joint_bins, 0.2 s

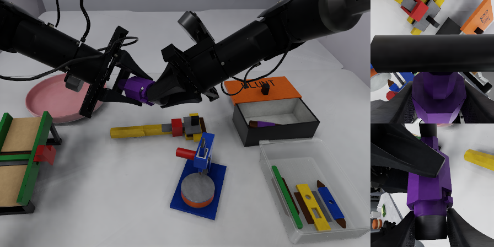R joints 22 115 -77 68 55 -45, 356 11 166, 1 84 -55, 41 -50 -76, 30. L joints -9 116 -77 -66 58 -15, 389 49 159, 7 -81 -58, 65 -41 64, 42. Camera -2 -16 427, 74 -4 -67, -5 -100 0

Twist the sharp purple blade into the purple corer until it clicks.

131 126 127 120 121 126 0 129 129 127 129 129 128 0
